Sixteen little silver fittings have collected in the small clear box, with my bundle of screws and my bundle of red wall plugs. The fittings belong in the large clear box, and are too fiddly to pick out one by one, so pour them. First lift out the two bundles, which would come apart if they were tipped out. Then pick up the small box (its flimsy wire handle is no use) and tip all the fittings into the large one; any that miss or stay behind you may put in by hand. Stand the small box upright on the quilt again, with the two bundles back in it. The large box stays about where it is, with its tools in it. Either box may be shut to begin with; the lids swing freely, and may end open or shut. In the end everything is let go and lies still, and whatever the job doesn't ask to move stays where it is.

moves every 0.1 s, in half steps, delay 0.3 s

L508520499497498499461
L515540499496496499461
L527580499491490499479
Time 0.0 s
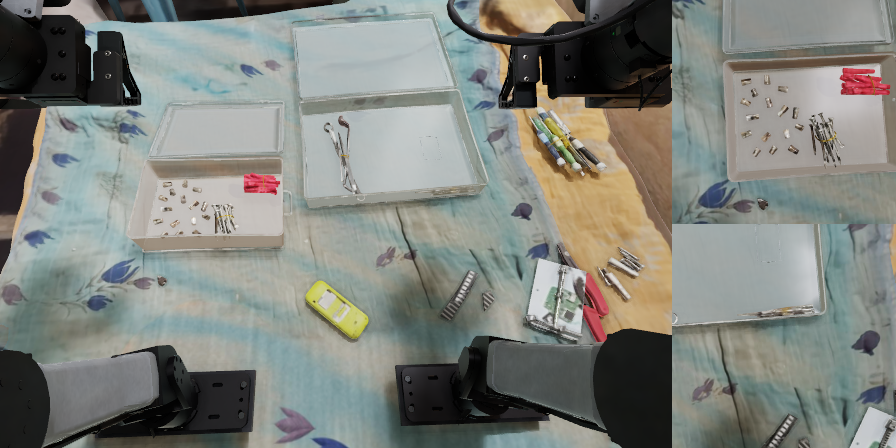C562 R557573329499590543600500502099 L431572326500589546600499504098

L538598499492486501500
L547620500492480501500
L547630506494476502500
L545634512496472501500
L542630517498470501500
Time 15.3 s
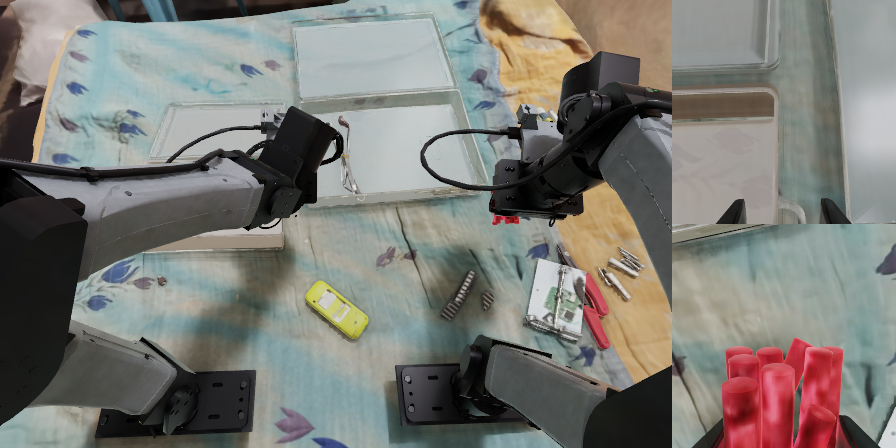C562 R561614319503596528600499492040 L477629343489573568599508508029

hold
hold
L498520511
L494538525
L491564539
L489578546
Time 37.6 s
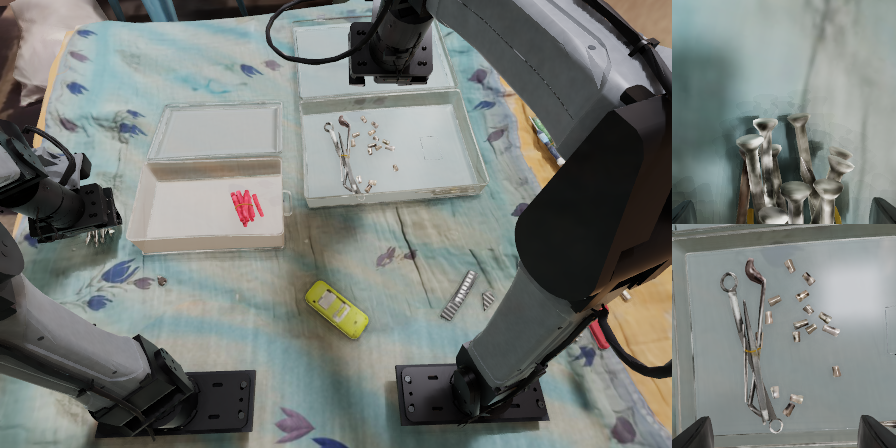C562 R514594362498589546600500503057 L395644325491597525595501530068

R502506499
R502506499
R503506501
R502506499
R500506500
R500506500
R502506499
R503506501
R502506499
R500506500
R500506500 L501500502500500500465
R502506499 L500500500500500500465
R502506499 L500500500500500500482
R500504500 L498500501500498500488
L498500501500498500488
L498500501500500500488
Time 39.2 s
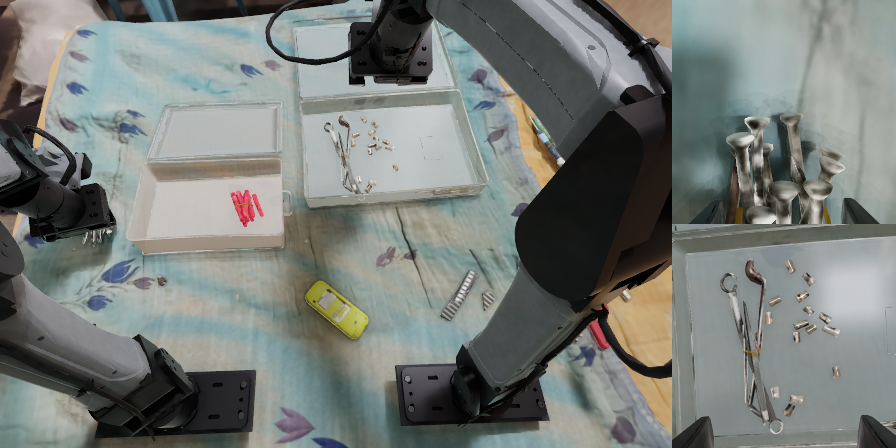C562 R514595362498589546600500503057 L395644325491597524595501530046

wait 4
L499480498
L501460496
L505418492
L507376491
L539364507508500504490
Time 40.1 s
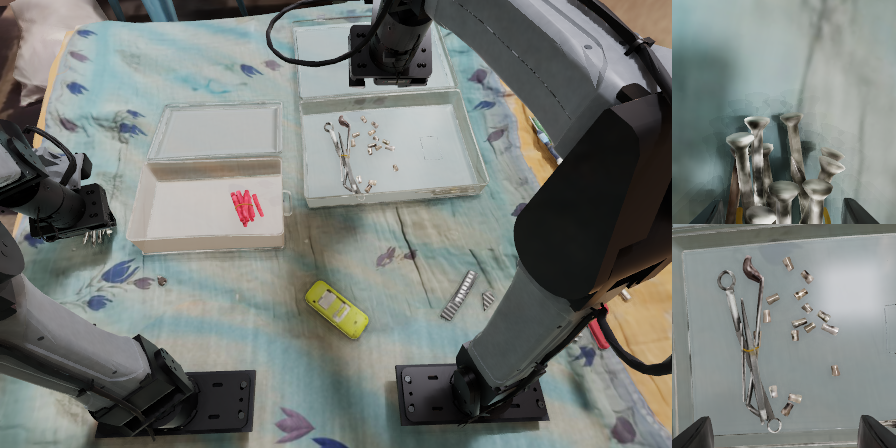C562 R514595362499589546600500503057 L396644324492597523595500530046

L573378514505500502490
L623430524
L649468529497496497490
L637504532497490499490
L615524529501486502490
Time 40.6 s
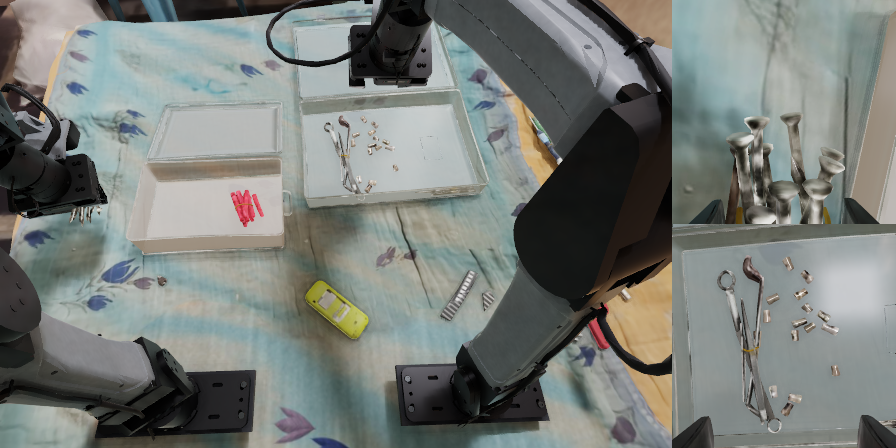C562 R514595362499589546600500503057 L406624327492596526597500526046

L561556516501482504490
L521574516506482504490
L493586517506484506490
L488584521509488507490
L487560528513492506490
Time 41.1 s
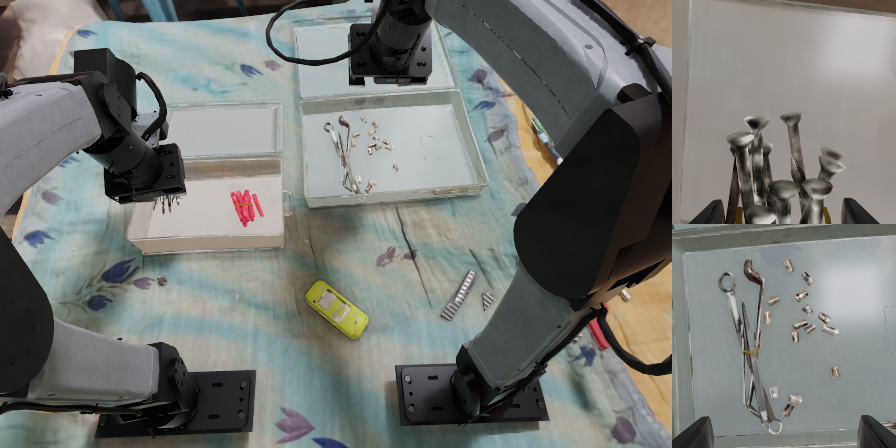C562 R514595362499589546600500503057 L431631331496597522597499524046

L487542530515494507490
L487518530513496508490
L488506526511498507490
L490500519508498505490
L492498513506498504490
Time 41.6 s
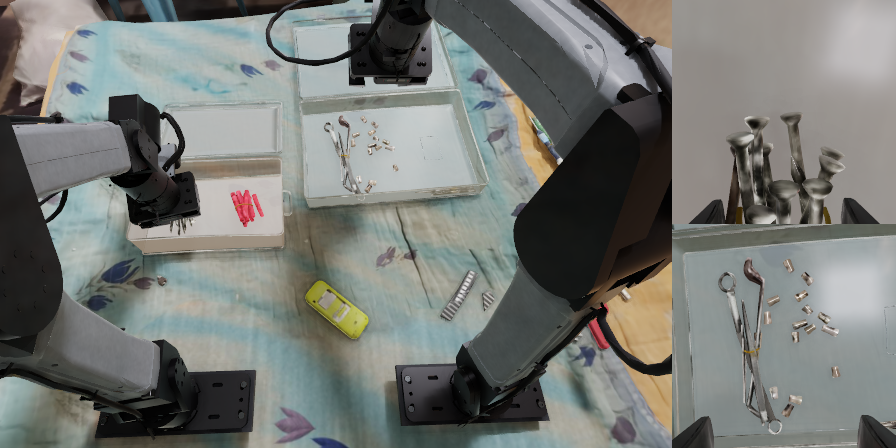C562 R514595362499589546600500503057 L430645331494597522596499529046

L493498511506498504490
L493500509504498505490
L494500506
L497500503
L498502501
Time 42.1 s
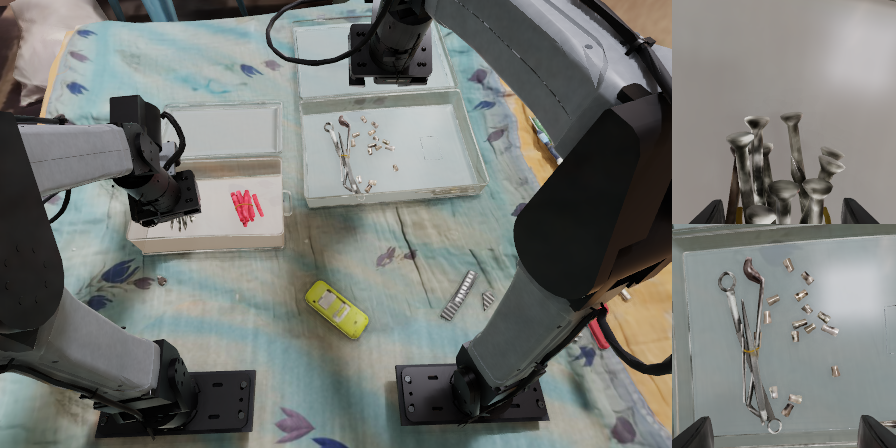C562 R514595362499589546600500503057 L429645333493597524596499530046

hold
hold
hold
hold
hold
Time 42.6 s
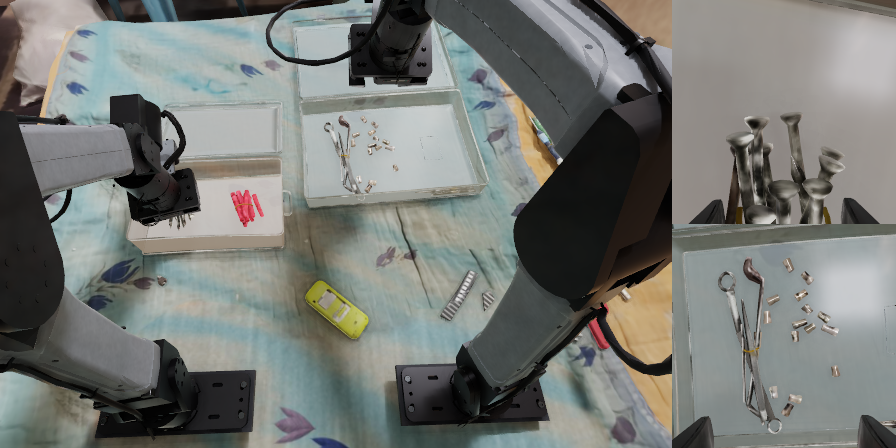C562 R514595362499589546600500503057 L429645334491596525595501530046

L501500497500500500517
L501500497500500500517
L502500499500500500513
L500498500
hold
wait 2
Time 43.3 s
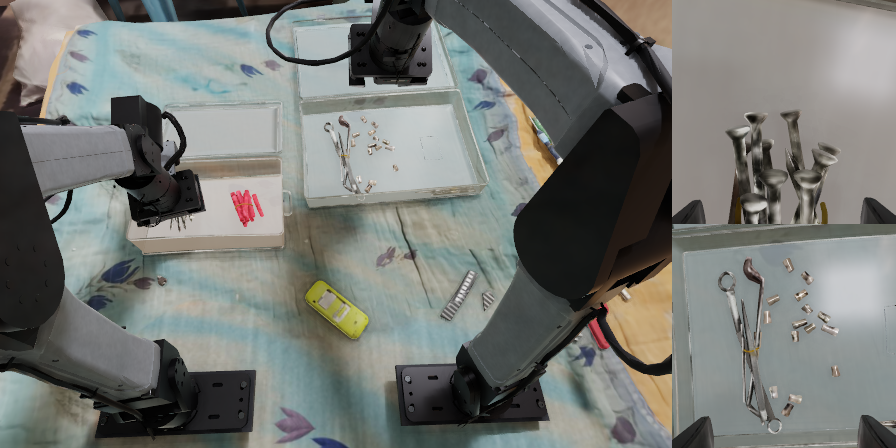C562 R514595362499589546600500503057 L429645333491596525595501530061

hold
L501478497
L502458495
L505416490502502499500
L505374492
L512344493509510501500
L522336486511518500500
L530362477507526502500
L533384473505530502500
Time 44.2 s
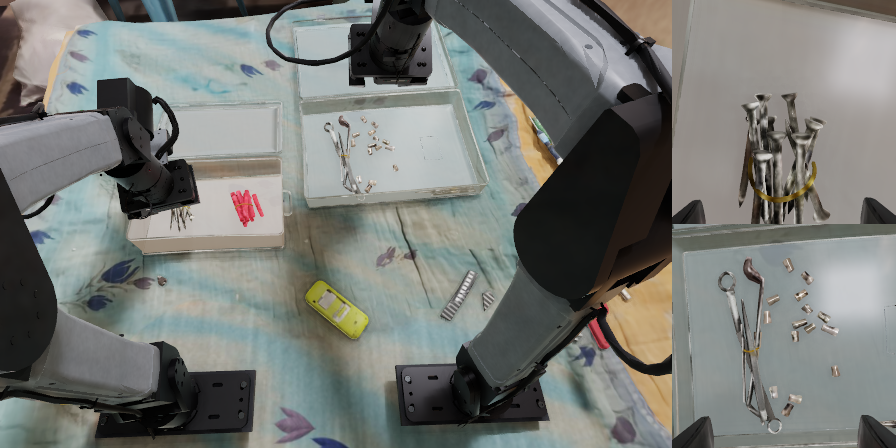C562 R514595362499589546600500503057 L429630334491595529595500530061

L530416477503528501500
L526436482502526499500
L519458487501518497500
L514472493501514497500
L511478496503510497500
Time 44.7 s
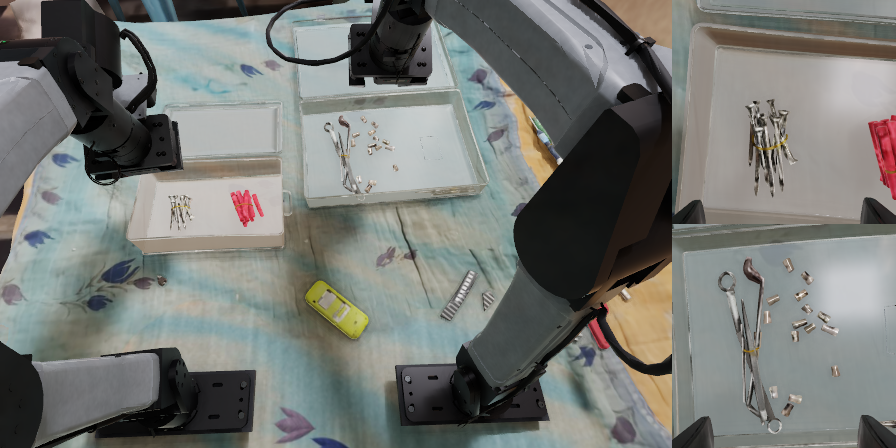C562 R514595362499589546600500503057 L433609332492593536598502518061

L511478500505508496500
L510478503505506496500
L510478503505506496500
L508480504506504498500
L505486502
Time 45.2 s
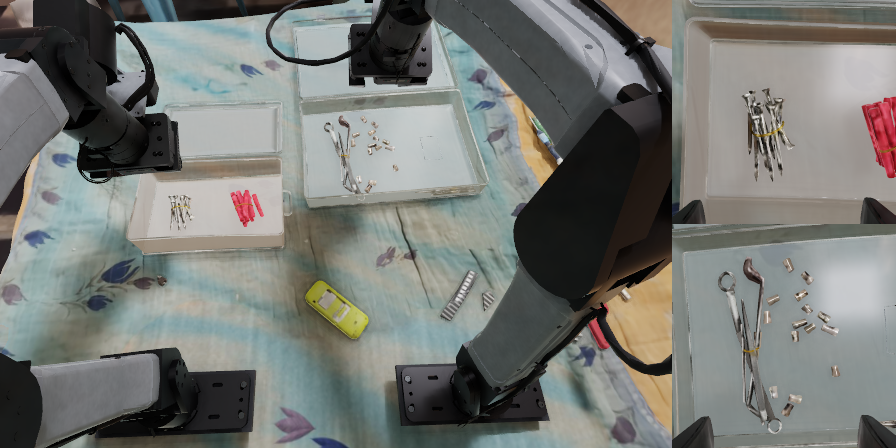C562 R514595362499589546600500503057 L434608331493593535599502514061

L503494501
hold
hold
hold
hold
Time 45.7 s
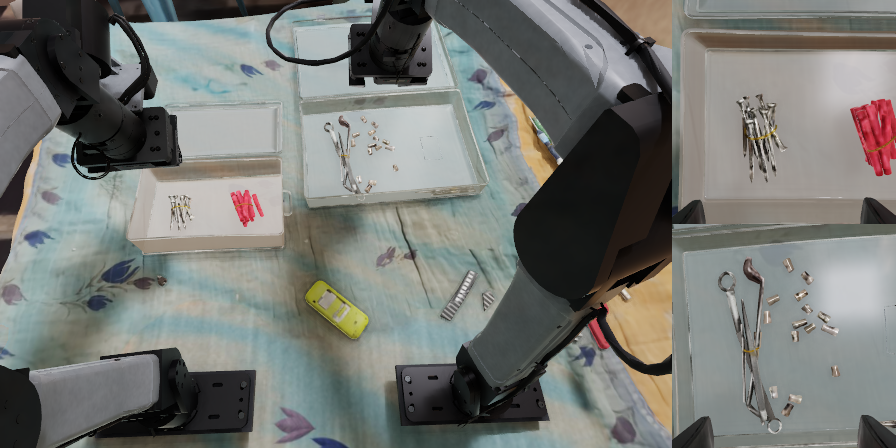C562 R514595362499589546600500503057 L435605331495593538599500512061

hold
hold
hold
hold
hold
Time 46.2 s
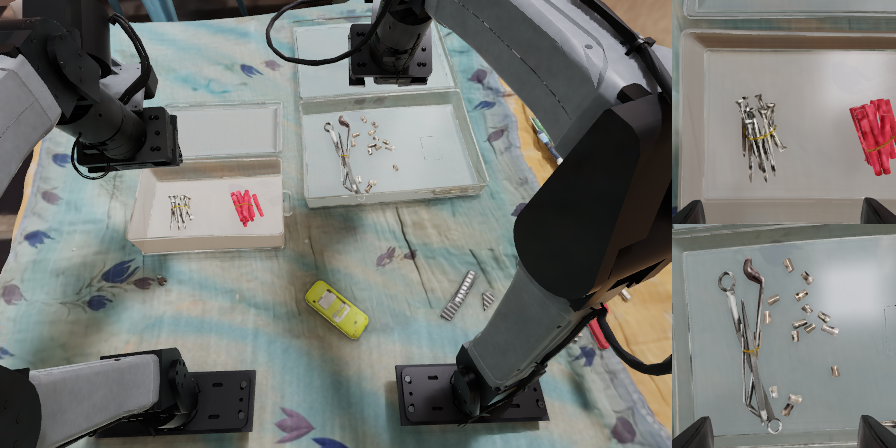C562 R514595362499589546600500503057 L435605331495593538599500512061

hold
hold
hold
hold
hold
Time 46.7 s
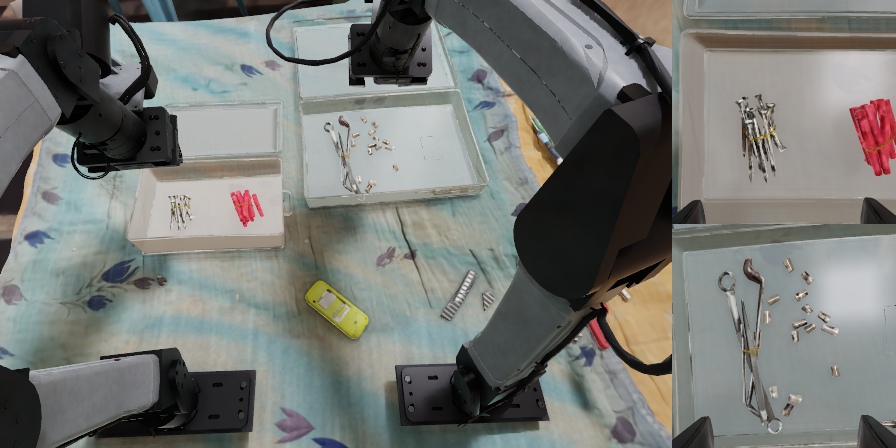C562 R514595362499589546600500503057 L435605331495593538599500512061

done
